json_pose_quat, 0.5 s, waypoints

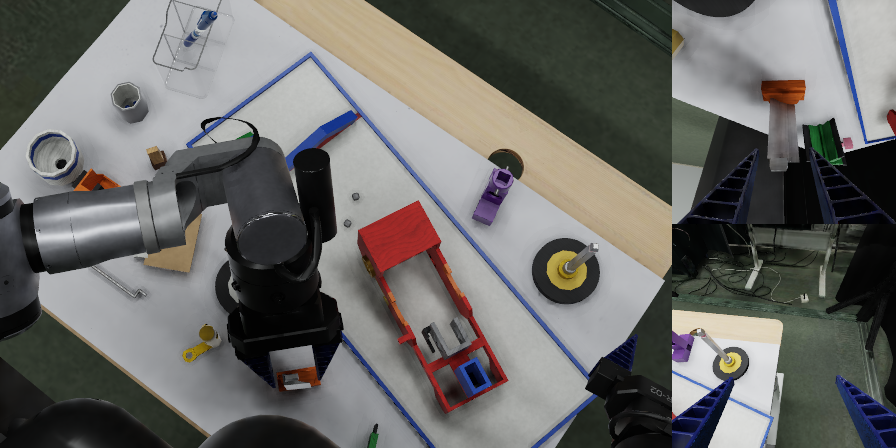R 438 -236 190, 81 9 -59, 13 -99 2, 103. L 196 93 88, -35 -36 -87, 72 -70 0, 52. Camera 146 -2 1197, 19 14 -97, 59 -81 0
{"right": {"position": [0.438, -0.236, 0.190], "rotation": [0.021, -0.888, -0.060, -0.455], "gripper": 0.103}, "left": {"position": [0.196, 0.093, 0.088], "rotation": [0.101, 0.890, 0.376, -0.237], "gripper": 0.052}}

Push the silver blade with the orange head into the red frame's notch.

{"left": {"position": [0.192, 0.089, 0.079], "rotation": [0.102, 0.890, 0.376, -0.236], "gripper": 0.012}}
